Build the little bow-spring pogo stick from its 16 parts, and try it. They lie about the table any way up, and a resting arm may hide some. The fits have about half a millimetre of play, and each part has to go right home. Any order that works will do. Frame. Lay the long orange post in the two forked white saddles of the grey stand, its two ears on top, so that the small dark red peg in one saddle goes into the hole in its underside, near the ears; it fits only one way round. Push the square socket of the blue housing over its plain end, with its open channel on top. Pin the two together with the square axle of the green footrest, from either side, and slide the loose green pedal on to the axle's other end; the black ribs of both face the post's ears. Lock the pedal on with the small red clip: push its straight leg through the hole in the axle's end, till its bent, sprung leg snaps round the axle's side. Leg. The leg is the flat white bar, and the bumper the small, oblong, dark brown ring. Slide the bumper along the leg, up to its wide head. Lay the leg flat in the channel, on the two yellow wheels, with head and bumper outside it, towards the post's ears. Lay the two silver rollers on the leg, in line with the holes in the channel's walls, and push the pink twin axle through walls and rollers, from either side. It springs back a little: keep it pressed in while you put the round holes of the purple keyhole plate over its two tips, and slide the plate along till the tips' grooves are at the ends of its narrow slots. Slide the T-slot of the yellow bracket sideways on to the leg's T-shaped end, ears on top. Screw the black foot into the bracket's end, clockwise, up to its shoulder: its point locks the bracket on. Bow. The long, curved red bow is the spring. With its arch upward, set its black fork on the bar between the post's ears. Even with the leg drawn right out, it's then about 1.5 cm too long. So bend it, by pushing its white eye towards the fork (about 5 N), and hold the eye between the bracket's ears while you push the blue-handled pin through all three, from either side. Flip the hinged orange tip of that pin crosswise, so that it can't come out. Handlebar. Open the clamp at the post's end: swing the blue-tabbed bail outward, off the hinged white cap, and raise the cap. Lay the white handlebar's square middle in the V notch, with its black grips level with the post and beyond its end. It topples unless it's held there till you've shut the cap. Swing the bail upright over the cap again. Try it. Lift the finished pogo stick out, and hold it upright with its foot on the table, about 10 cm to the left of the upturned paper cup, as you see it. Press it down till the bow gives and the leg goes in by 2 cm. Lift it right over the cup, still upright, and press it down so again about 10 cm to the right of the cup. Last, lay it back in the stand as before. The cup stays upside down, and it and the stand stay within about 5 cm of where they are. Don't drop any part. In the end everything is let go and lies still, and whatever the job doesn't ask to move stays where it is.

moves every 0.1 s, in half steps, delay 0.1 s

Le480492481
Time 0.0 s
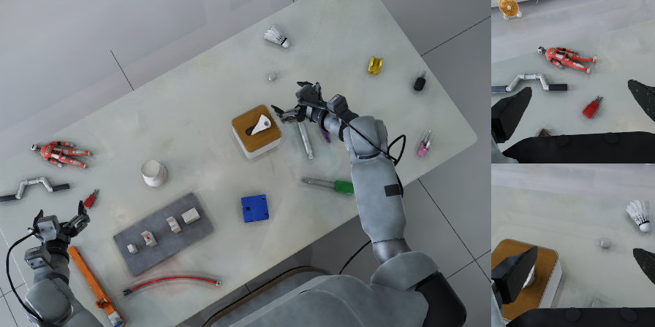C576 R527804378444559559573501569101e584762243 L377805301480561577597500525101e455761174

Le458482462
L502506496e448476454
L505508498e447472457
L505508498e446470459
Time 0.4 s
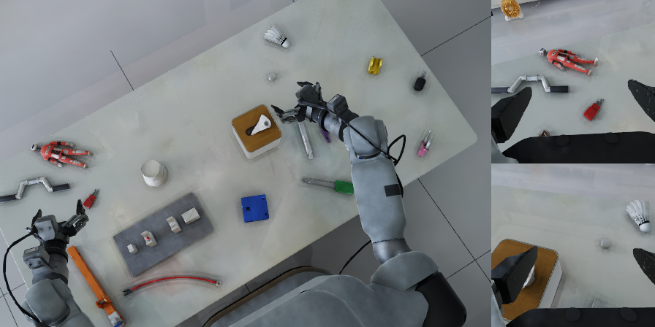C576 R527804378444559559573501569101e584762243 L376804301480560577597499526101e447757168

L508508497e446468464
L508508497e445466465
L506506496e456472477
L505504498
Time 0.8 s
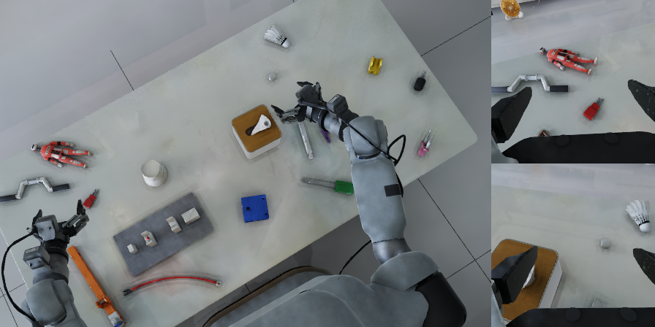C576 R527804378444559559573501569101e584762243 L376804301480561577597500526101e438752162

L504504500
L504502500
hold
hold
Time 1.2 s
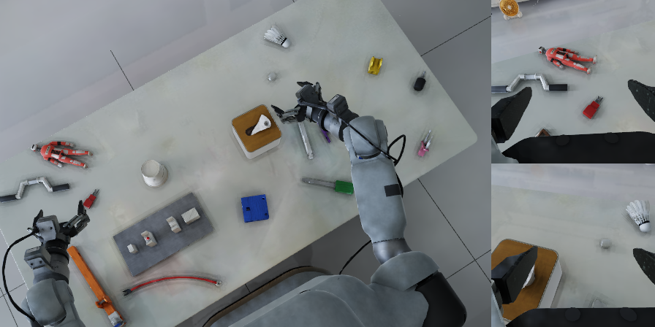C576 R527804378444559559573501569101e586762243 L377805301480561577597500525101e437750160

R513472475500494496500 L509478474493496497500
R526444450500488489500 L519458447483492493500
R538448442502488486500 L517464440483490495500
R539472440502488486500 L519484441485490495500e499476458
R539488436502486486500e566470463 L522504438482490492500e451438442
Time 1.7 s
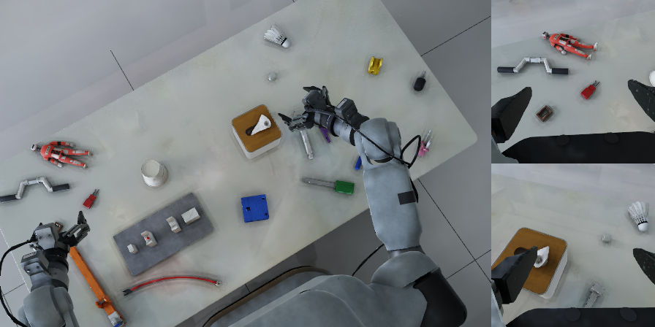C576 R532797367444564553566495575101e594759238 L380801289478571567594498533101e436746154

R527492462501492492500e547478477 L515504461488496497500
R526494461499492491500 L517510460488498497500
R530496445501488487500 L526518446484492491500e446432464
R540494437502486486500 L523516436479492493500e434418465
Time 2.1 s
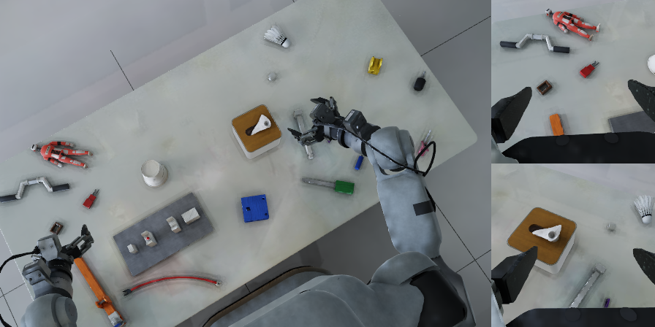C576 R537795357445568549560490580101e603754232 L383802279478578558592496540101e429736146

R526496461499492491500 L517510460486498496500
R527496464499492491500 L519514460487496494500
R532498446501488487500 L519520445483492493500e470454485
R540498437502488486500e531468454 L522520438481492494500e463444484
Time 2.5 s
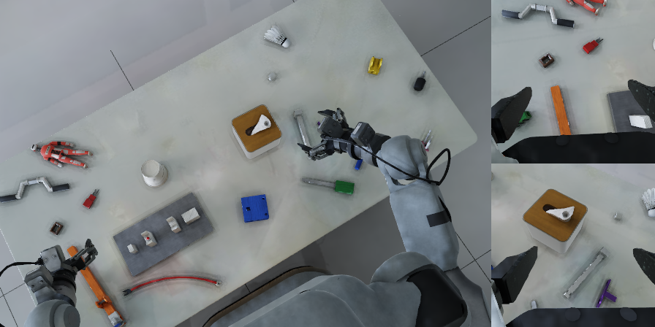C576 R543795347447572545552486584101e610749226 L386805269479585548589496545101e421726142

R524498460499492491500e513482471 L515512461486496496500
R523498462499492491500 L518514462489496495460
R531498448501488487500 L519522447483492493460e482468492
R540498437502486486500 L521526437482490492460e474460495
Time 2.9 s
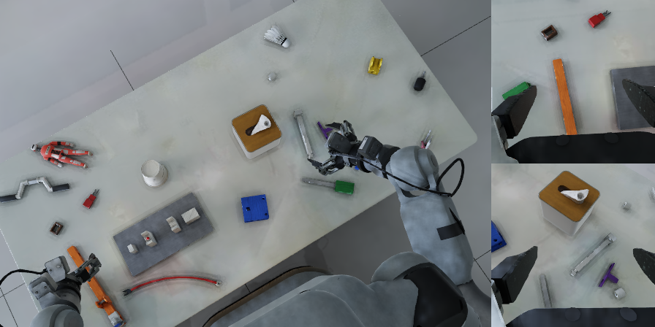C576 R548795336449576541544483588101e615743220 L390809258481591537586497550073e417720140

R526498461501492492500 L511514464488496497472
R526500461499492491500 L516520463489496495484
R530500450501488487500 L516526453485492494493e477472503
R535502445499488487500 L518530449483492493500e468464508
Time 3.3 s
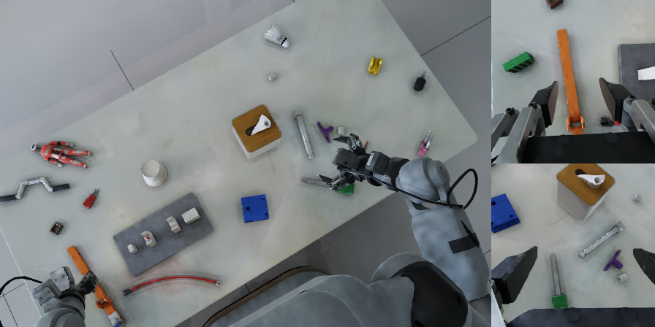C576 R553795326451579537536479591101e619737213 L393814249483595527583499555046e414715140

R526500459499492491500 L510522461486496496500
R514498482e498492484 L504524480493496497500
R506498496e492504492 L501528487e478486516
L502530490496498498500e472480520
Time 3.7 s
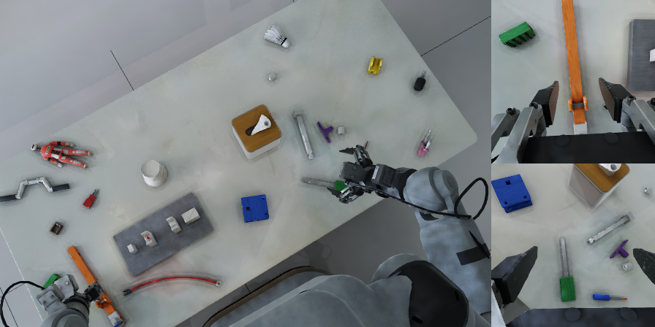C576 R556796321453581535532479592101e621732209 L394819244485597521581500558045e410712141

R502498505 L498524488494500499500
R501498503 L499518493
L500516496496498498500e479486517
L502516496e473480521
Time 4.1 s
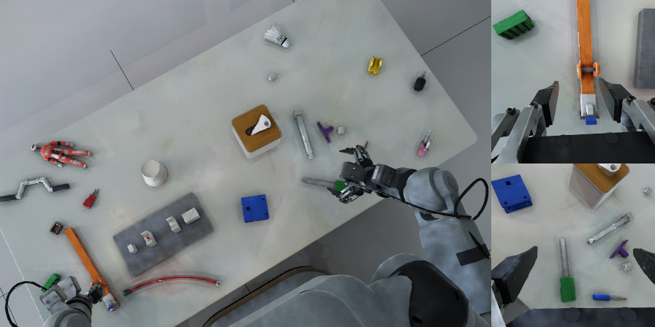C576 R556796321453581535532478592101e621733208 L395823242486597518581501559045e407710144

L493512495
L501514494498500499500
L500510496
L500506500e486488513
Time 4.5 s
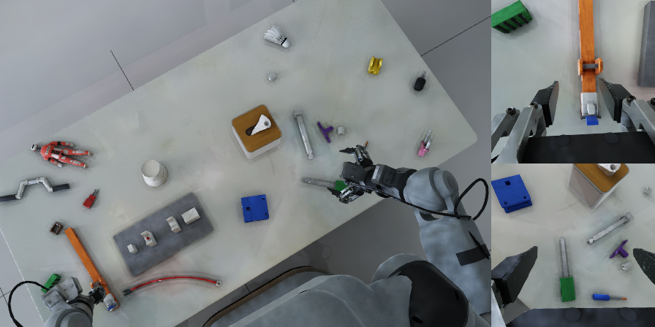C576 R557795321453581535532478592101e621733208 L395826241486598516581502559045e404708146

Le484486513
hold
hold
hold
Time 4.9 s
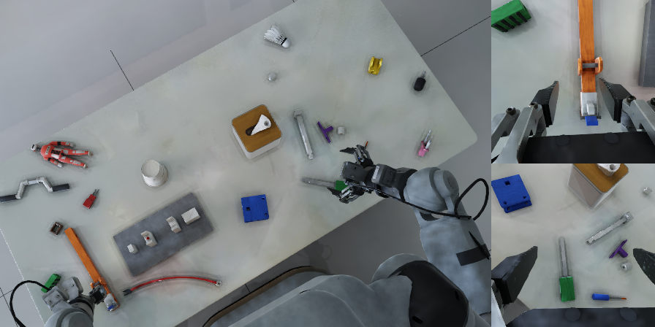C576 R557795321453581535532478592101e621733208 L395826241486598516581502559045e403707148

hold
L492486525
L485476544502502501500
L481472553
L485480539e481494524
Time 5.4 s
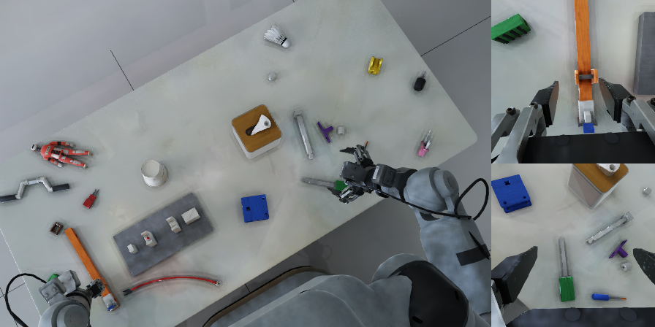C576 R557795321453581535532478592101e621733208 L393823247486598517582502558045e402709150

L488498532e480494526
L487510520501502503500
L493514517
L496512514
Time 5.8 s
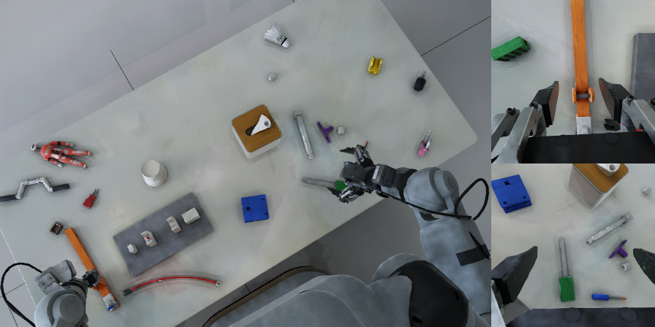C576 R557795321453581535532478592101e621733208 L390823252486597518582501558045e400710154

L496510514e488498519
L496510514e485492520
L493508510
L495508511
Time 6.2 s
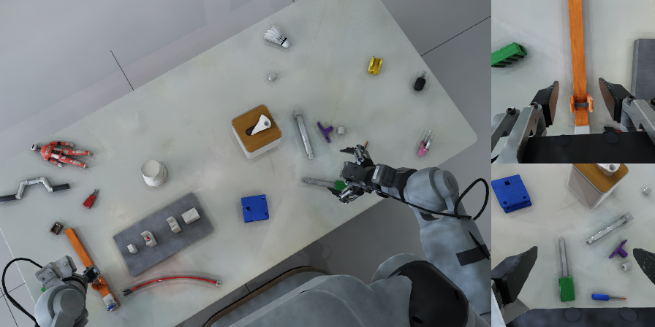C576 R557795321453581535532478592101e621733208 L389825254486597518582501558045e399711157

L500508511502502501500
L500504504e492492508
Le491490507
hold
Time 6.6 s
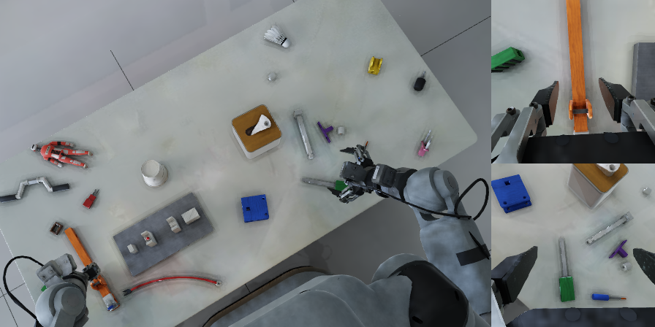C576 R557795321453581535532478592101e621733208 L389826256485597519582501557045e399711158

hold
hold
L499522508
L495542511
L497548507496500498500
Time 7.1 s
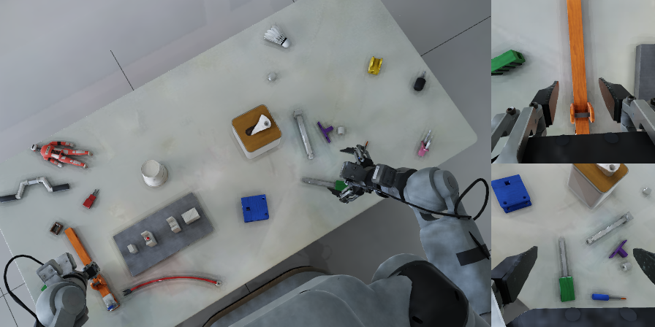C576 R557795321453581535532478592101e621733208 L389830257485597519582501557045e399712160

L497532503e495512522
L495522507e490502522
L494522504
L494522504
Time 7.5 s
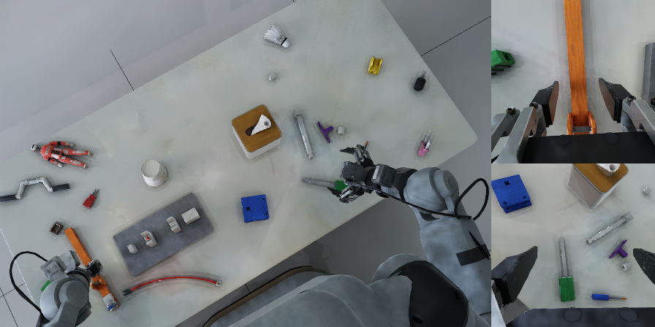C576 R557795321453581535532478592101e621733208 L388835258485597518582502557045e399716163

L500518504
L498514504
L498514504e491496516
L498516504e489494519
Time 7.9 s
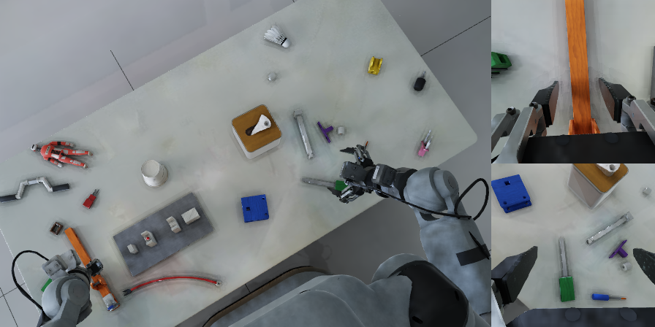C576 R557795321453581535532478592101e621733208 L388838259486597518582501557045e399717165

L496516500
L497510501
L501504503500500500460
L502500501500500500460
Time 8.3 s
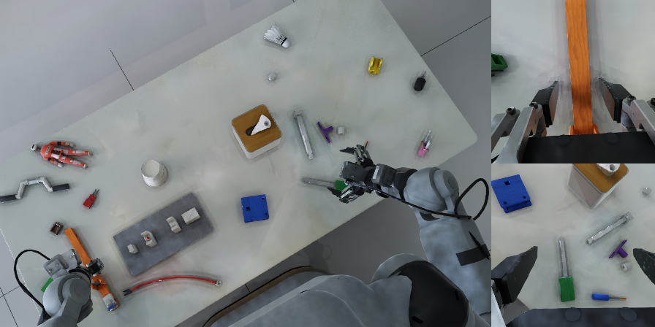C576 R557795321453581535532478592101e621733208 L387840259486597518582502557034e398717167

L502502501500500500467
L502502501500500500482
L502500501500500500481
L502500501500500500481
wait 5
L507462503500506500490
L515422506500512500490
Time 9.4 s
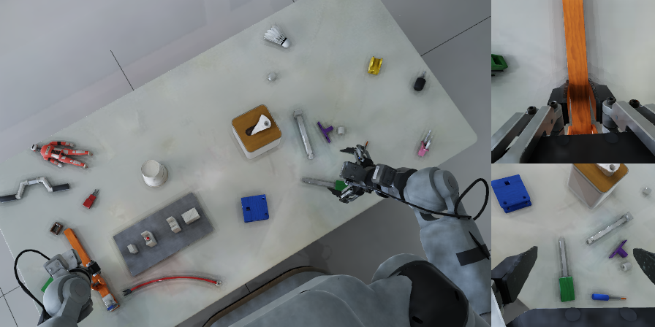C576 R557795321453581535532478592101e621733208 L388838258486598517583502556020e397715166

L521422518502526501490
L533442525504536502490
L540462517502536501490
L539468515500536500490e483466510
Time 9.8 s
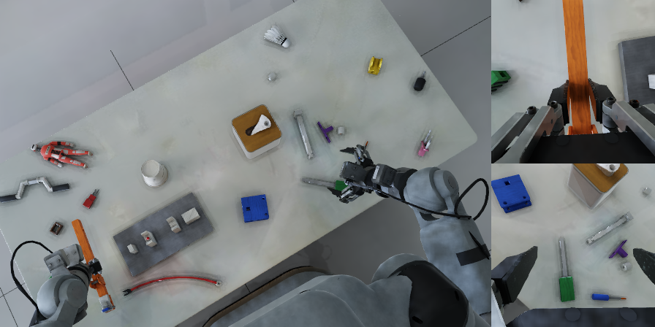C576 R557795321453581535532478592101e621733208 L394826262490597521593502536020e394708165

L539470517500538500490e480466515
L537470516500538500490
L538474514500538500490
L537474516500538500490
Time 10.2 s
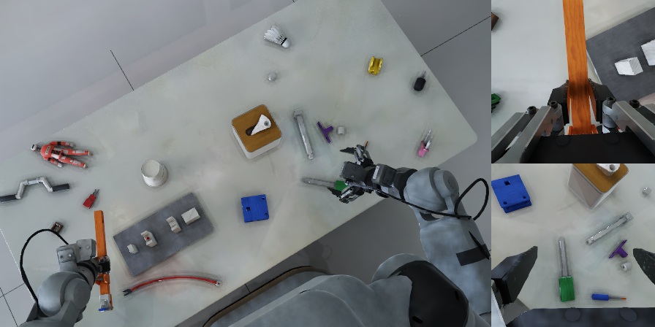C576 R557795321453581535532478592101e621733208 L403821267497597523600502508020e391702168

L537476516499536502490
L532476516499536502490
L536478513500538500490
L533480514499538502490
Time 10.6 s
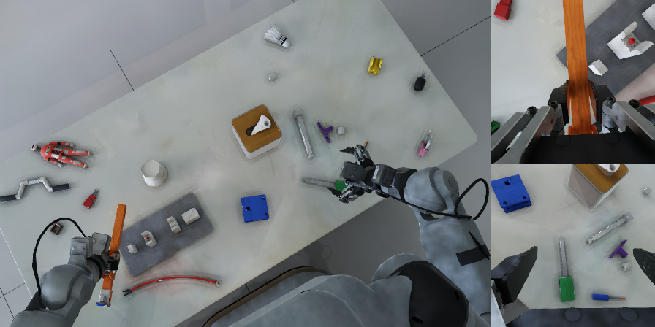C576 R557795321453581535532478592101e621733208 L411816270503597523598502481020e388697174

L539482517500538500490
L538480518500538500490
L537482516500536500490
L539484517500536500490
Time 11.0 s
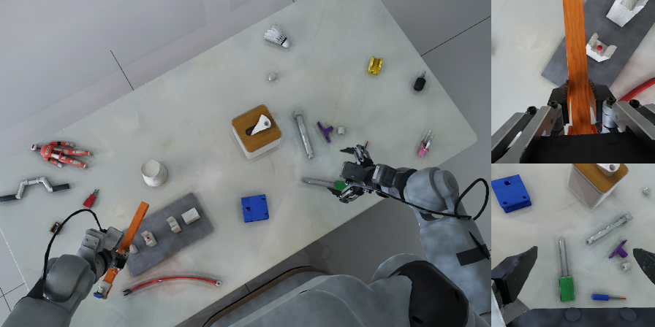C576 R557795321453581535532478592101e621733208 L420813274509597521589502455020e386693180

L539486517500536500490
L538486518502538501490e491480546
L536488518500538500490e492476553
L532490516499536502490
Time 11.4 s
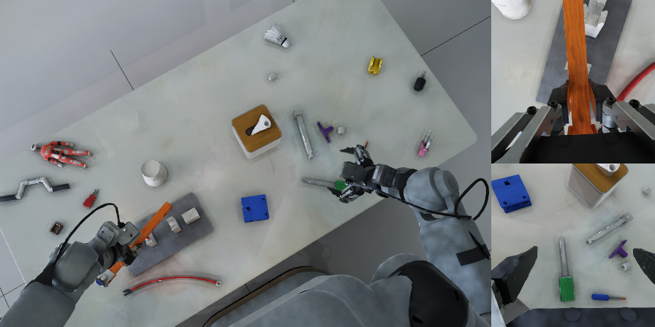C576 R557795321453581535532478592101e621733208 L430810277515597518573501431020e385691189

L531494518501536503490
L532496516500534500490
L519498511500520500490
L505510509499510502490
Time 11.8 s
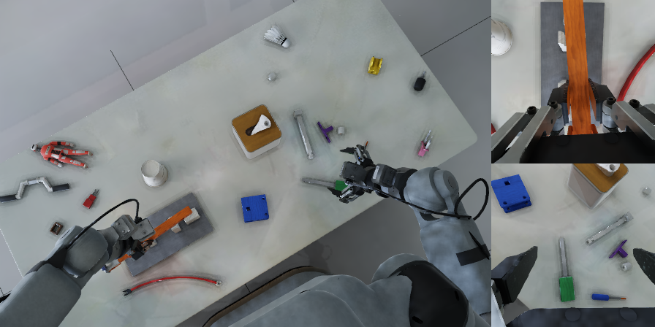C576 R557795321453581535532478592101e621733208 L437809280519597515556502417020e384689197

L503520503499508502490e500492530
L503520503500506500490e500490530
L498518499499506502490
L497516501
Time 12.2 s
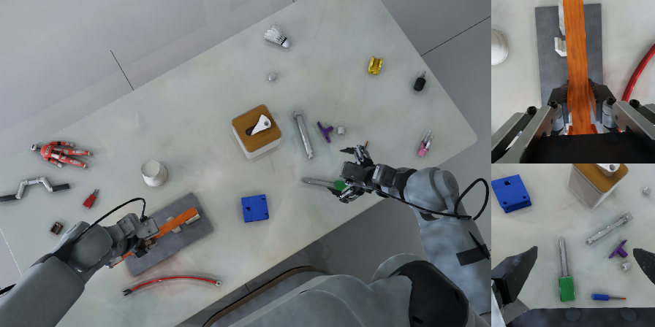C576 R557795321453581535532478592101e621733208 L439813281519597513552502414020e384688202

L501514503500504500490
L502514501500506500490
L502514501
L500510500e502492516
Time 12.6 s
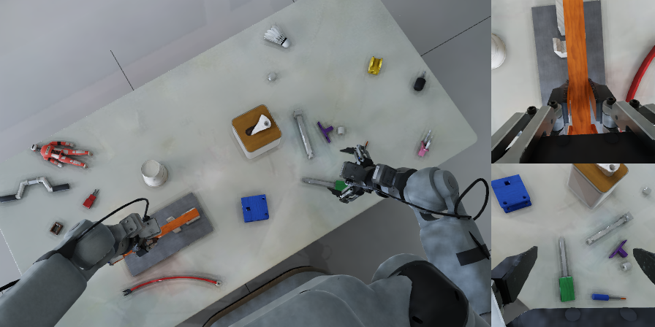C576 R557795321453581535532478592101e621733208 L439815282519597513549502413020e385689205

L498504499e502490512
L494500499
L496500500
hold
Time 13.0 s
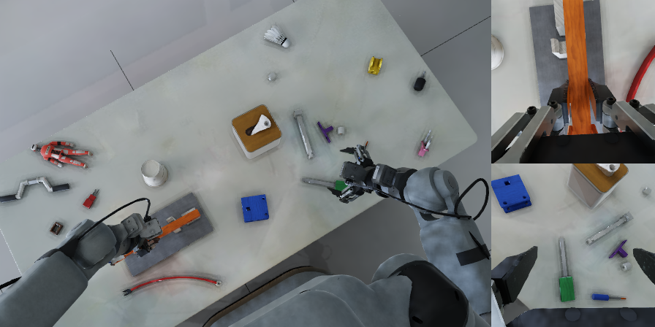C576 R557795321453581535532478592101e621733208 L440815281519597513549502413020e385688207

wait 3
L499502508
L502504516501498498490
L507506520
L507506520502498496490
L507504514
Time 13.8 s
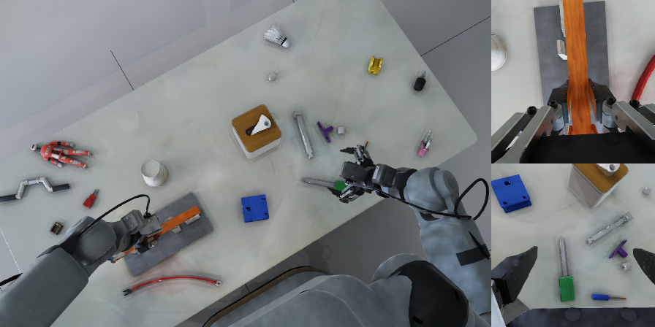C576 R557795321453581535532478592101e621733208 L440816284521597514550502413020e385689208

L501508507e502494516
L503512503e503494519
L498510499
L500510500
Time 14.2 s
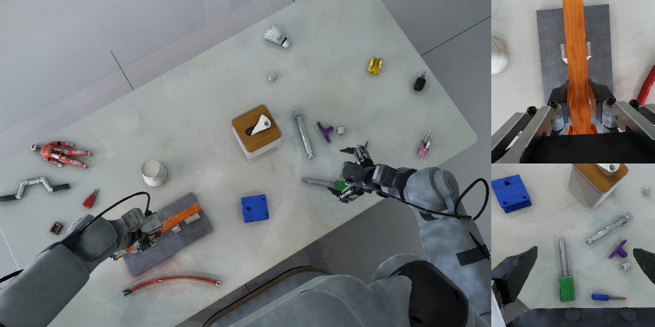C576 R557795321453581535532478592101e621733208 L440818285521597514550502413020e385689211

L502512501
L503512499
L503506497
L504502500e502494510
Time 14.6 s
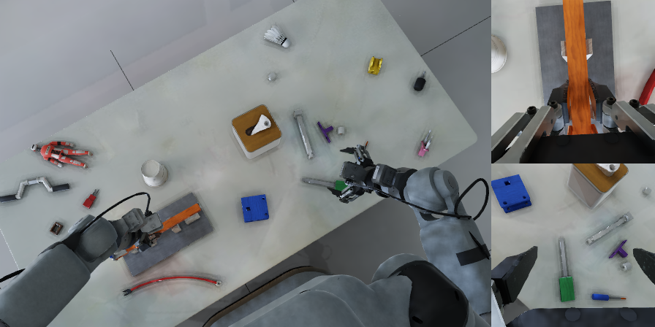C576 R557795321453581535532478592101e621733208 L440820285521597514550502414020e386689211

L504502500e502494510
hold
hold
hold
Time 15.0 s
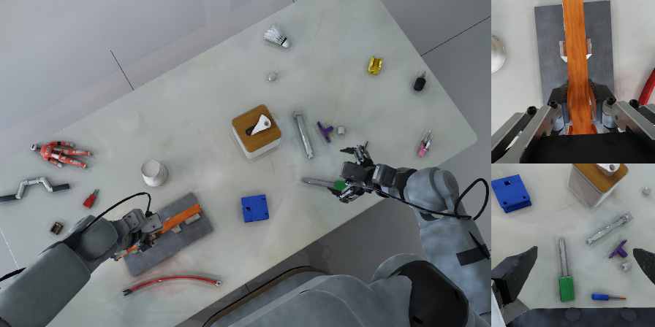C576 R557795321453581535532478592101e621733208 L440820285521597514550502413020e386689212

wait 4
L502502501
hold
L502502501501500498490
L503506499
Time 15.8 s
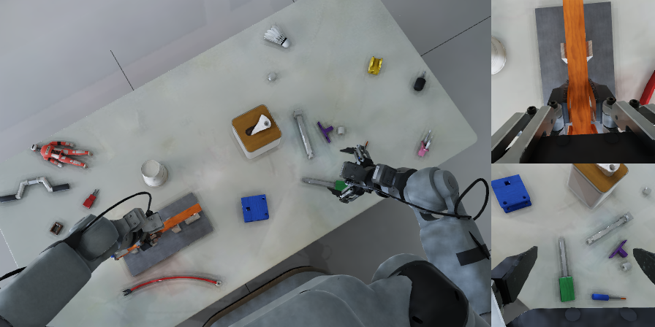C576 R557795321453581535532478592101e621733208 L441820286521597515550502413020e386689213

L502512496
L502514496e503498514
L501514498e504498517
L496508498
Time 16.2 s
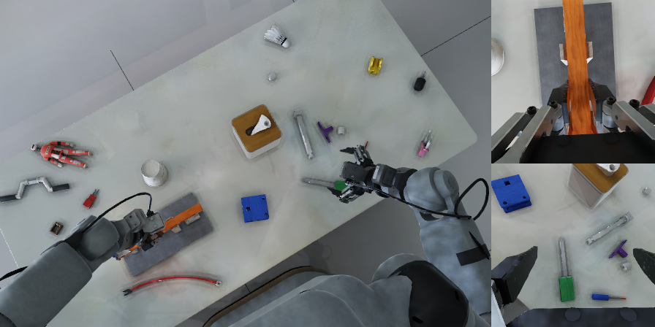C576 R557795321453581535532478592101e621733208 L441822286522596515550502413020e386689214

L497506497
L497506497
L497506497
L497506497
L497504497
L497504497
L497506497
L497506497
L497504497
L497504497
L497504497
L497504497
L497508497
L495510496501500498490
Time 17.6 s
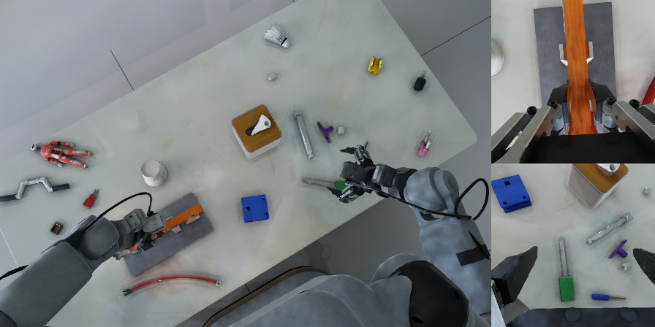C576 R557795321453581535532478592101e621733208 L441822286522596515550502413020e386689215

L495508496
L495506496
L495504496
L495504496
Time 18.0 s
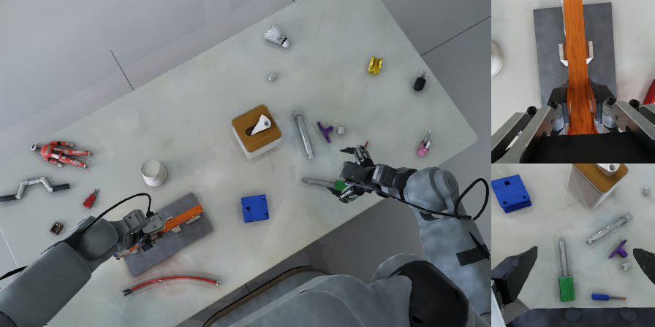C576 R557795321453581535532478592101e621733208 L441822286523596515550502413020e386689214

L495504496
L495504496
L495504496
L495504496
L495504496
L495504496
L495504496
L495504496
L495504496
L495504496497500501514
L495504496497500501512
L497504497499500502510
hold
L506500496
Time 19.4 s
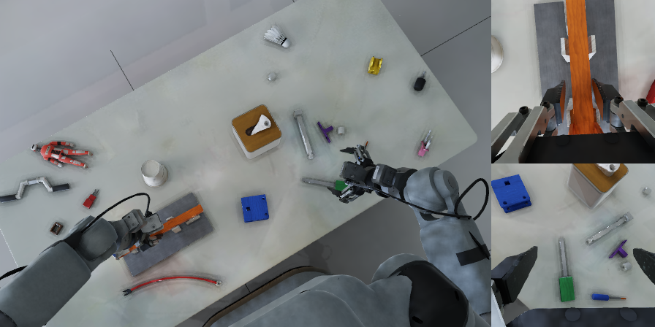C576 R557795321453581535532478592101e621733208 L440823286522596515550502413031e386689214

L503500497
L503500497
L503500497
L503500497
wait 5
L500500500500500500470
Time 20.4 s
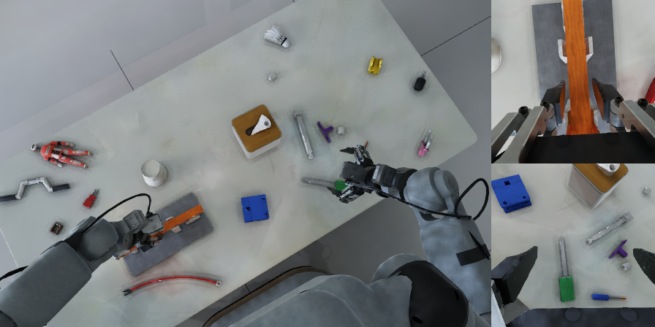C576 R557795321453581535532478592101e621733208 L440823285522596515550502413031e386689214

L500500500500500500470
L500500500500500500481
L500500500501500498481
L500500500501500498481
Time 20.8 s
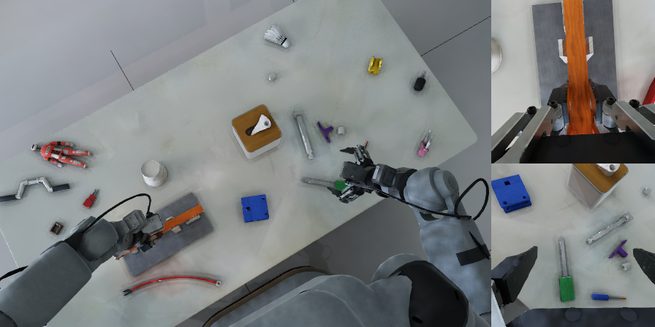C576 R557795321453581535532478592101e621733208 L440823285523596515550502413020e386689214

L500498500
L500494500
L496494498
L494496498
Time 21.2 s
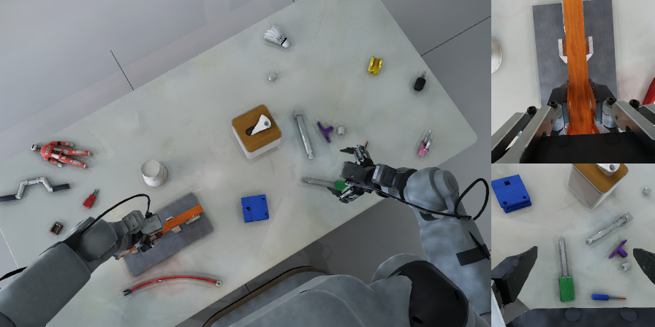C576 R557795321453581535532478592101e621733208 L440823285523596515550502413020e386689214

L493498495
L492498494
L494498498
hold
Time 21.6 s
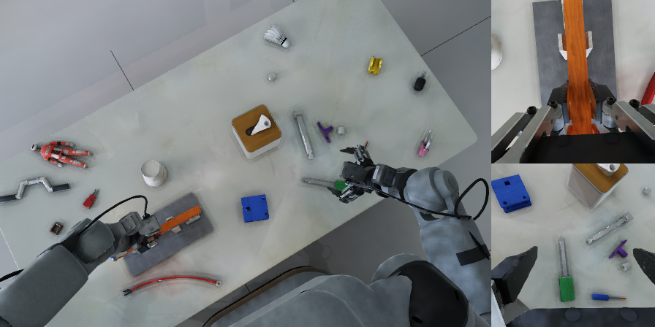C576 R557795321453581535532478592101e621733208 L439822284523596515550502413020e386688213

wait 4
L500498500499500502490
hold
L502504501
L502510501
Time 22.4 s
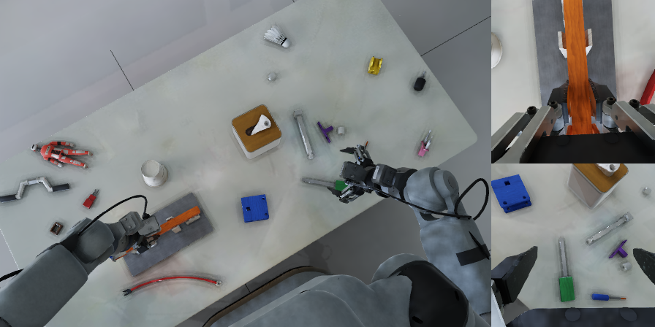C576 R557795321453581535532478592101e621733208 L439822284522596514550502413020e386688213

L502514501
L500514500
L500510500
L500506500
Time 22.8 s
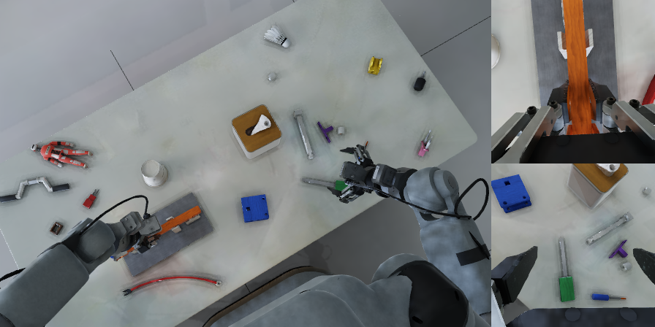C576 R557795321453581535532478592101e621733208 L439824284523596515550501413020e386689214

L500506500
L500506500
L500504500
L500504500
L500504500
L500504500
L500504500
L500504500
L500504500
L500504500
L500504500
L498508499
L498510499503500499490
L498510499
L498508499
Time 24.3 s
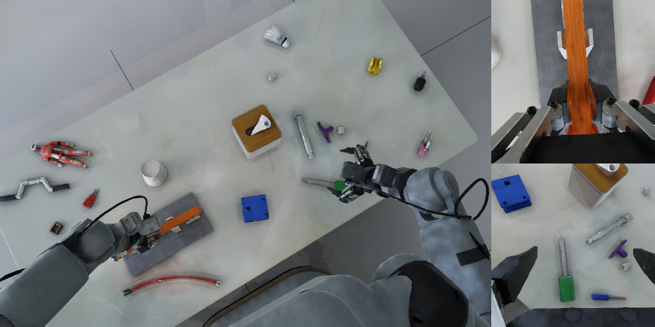C576 R557795321453581535532478592101e621733208 L439824284523596515550502413020e386689213

L498508499
L498508499
L498508499
L498508499
L498508499
L498508499
L498508499
L498508499
L498508499
L498508499
L498508499
L498508499500500500514
L498508499500500500512
L498506499500500500510
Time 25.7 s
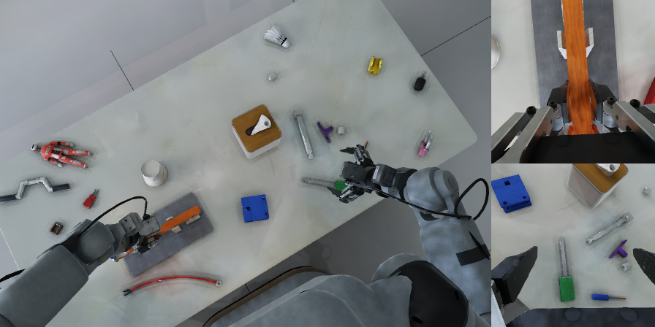C576 R557795321453581535532478592101e621733208 L439825284524596515550501413028e386689213

hold
hold
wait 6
L495456496
L491414492501502498500
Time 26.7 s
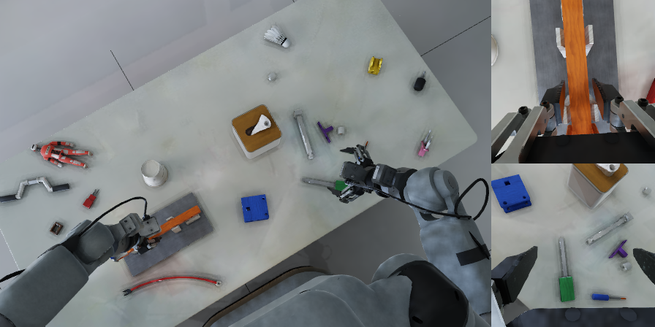C576 R557795321453581535532478592101e621733208 L438823283524596514549501413031e386688213

L521426507504508495540
L556464517504512495540
L575480517503514493540
L546486514502510494534
